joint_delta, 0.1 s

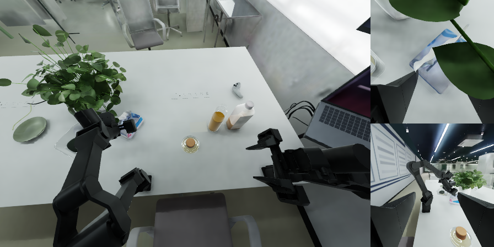R joints 72 13 21 -2 -14 1, 31 -76 293, 6 99 10, 100 -6 0, 70. L joints 31 65 35 -25 11 14, 264 434 93, 59 15 -79, 24 -97 0, 69. Camera -1 114 603, 46 -3 -88, -7 -100 0

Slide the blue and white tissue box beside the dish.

R502510502497500499500 L498501498504495493501
